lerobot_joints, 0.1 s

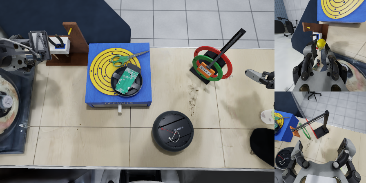R joints -59 -24 103 -121 -15 13 79, 457 -348 296, 79 22 -58, 27 -96 0, 121. L joints -90 -49 88 -98 26 -43 1, 487 339 300, 52 -25 -82, -85 -10 -51, 22. Camera 240 37 753, 28 0 -96, 1 -100 0
{"right_j1.pos": -59.3, "right_j2.pos": -23.6, "right_j3.pos": 103.3, "right_j4.pos": -121.4, "right_j5.pos": -14.9, "right_j6.pos": 12.6, "right_j7.pos": 79.2, "right_grip.pos": 100, "left_j1.pos": -89.5, "left_j2.pos": -48.7, "left_j3.pos": 87.9, "left_j4.pos": -97.7, "left_j5.pos": 26.1, "left_j6.pos": -43.4, "left_j7.pos": 1.2, "left_grip.pos": 18}

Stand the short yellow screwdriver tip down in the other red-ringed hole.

{"right_j1.pos": -59.3, "right_j2.pos": -23.6, "right_j3.pos": 103.3, "right_j4.pos": -121.4, "right_j5.pos": -14.9, "right_j6.pos": 12.6, "right_j7.pos": 79.2, "right_grip.pos": 100, "left_j1.pos": -89.3, "left_j2.pos": -49.7, "left_j3.pos": 91.6, "left_j4.pos": -93.5, "left_j5.pos": 10.0, "left_j6.pos": -40.3, "left_j7.pos": -5.0, "left_grip.pos": 0}
